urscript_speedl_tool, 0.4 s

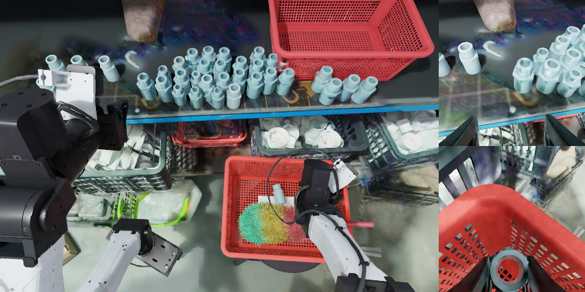R 315 740 232, 58 64 51, 64 3 -77, 28. L -199 403 269, 8 46 88, 100 0 -9, 51. Camera 800, 0 91 42, 100 0 0

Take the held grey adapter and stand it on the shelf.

speedl(in_tool([0.133, 0.035, -0.206, 0.59, 0.00, -0.56]), a=5) # right
rq_move(255) # right
speedl(in_tool([-0.063, 0.211, 0.015, -1.12, 0.13, 0.64]), a=5) # left
rq_move(109) # left
